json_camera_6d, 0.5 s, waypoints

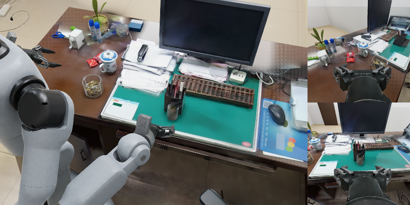R 28 72 1163, 32 -23 92, 93 27 -25, 102. L -448 -206 1409, 76 3 65, 47 67 -58, 102. Camera 1110, -1 -64 -77
{"right": {"position": [0.028, 0.072, 1.163], "rotation": [0.190, -0.934, -0.304, 0.929, 0.270, -0.252], "gripper": 0.102}, "left": {"position": [-0.448, -0.206, 1.409], "rotation": [0.457, -0.743, -0.490, 0.470, 0.669, -0.576], "gripper": 0.102}}

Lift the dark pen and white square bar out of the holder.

{"right": {"position": [0.059, 0.007, 1.227], "rotation": [0.167, -0.940, -0.299, 0.946, 0.238, -0.222], "gripper": 0.093}, "left": {"position": [-0.297, -0.175, 1.379], "rotation": [0.425, -0.660, -0.620, 0.177, 0.732, -0.658], "gripper": 0.102}}
